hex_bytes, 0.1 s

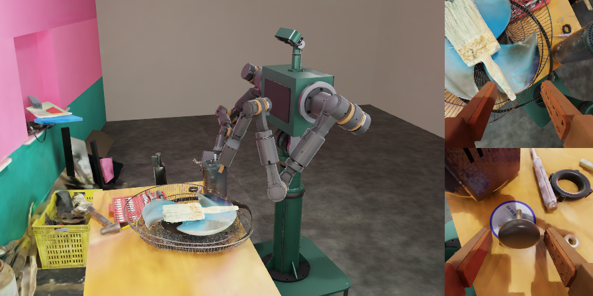R -56 890 1962, -21 71 -68, -96 0 30, 43. L 1 642 1555, -33 89 31, 29 -21 93, 36. Camera 911, 0 34 94, 100 0 0

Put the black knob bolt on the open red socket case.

804803800800800800C0B800800800800800800814
